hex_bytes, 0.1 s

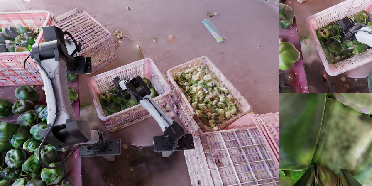R -126 1112 608, 3 99 13, 92 2 -38, 30. L -278 537 444, -2 88 47, 100 1 3, 98. Camera 1202, -2 86 51, 100 2 0

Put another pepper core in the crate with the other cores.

7FB7FC7FF800800800CDF800800800800800800000
